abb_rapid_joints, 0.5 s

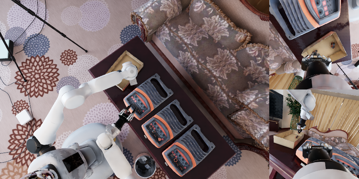R joints 30 67 -73 116 95 -9 71, 574 97 159, 92 31 -25, 38 -88 30, 39. L joints 128 75 -56 -45 -38 -6 68, 712 341 98, 20 27 -94, -94 32 -10, 19. Camera 500 -24 1447, 11 16 -98, 84 -55 0
T_ROB_R: MoveAbsJ [30.1,67.3,-73.1,115.7,94.8,-9.4,71.3], vmax, fine, tool0;
T_ROB_R: g_MoveTo 38.7;
T_ROB_L: MoveAbsJ [127.5,75.0,-55.9,-44.7,-38.3,-5.6,68.3], vmax, fine, tool0;
T_ROB_L: g_MoveTo 18.9;

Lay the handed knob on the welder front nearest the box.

T_ROB_R: MoveAbsJ [30.2,69.7,-80.3,115.2,78.4,-8.7,69.1], vmax, fine, tool0;
T_ROB_R: g_MoveTo 40.3;
T_ROB_L: MoveAbsJ [118.0,63.0,-66.6,-60.8,-60.3,20.3,66.4], vmax, fine, tool0;
T_ROB_L: g_MoveTo 7.3;
